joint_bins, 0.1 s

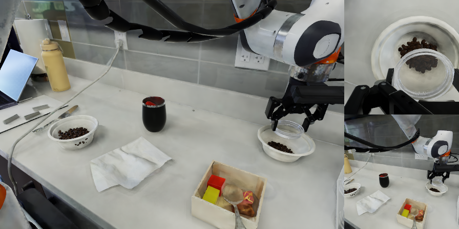R joints -24 33 2 -100 4 138 -55, 642 -247 90, 10 3 -99, -50 87 -3, 82. Camera 21 -275 427, 71 51 -48, 58 -81 0

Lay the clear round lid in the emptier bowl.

129 128 127 128 129 128 127 119
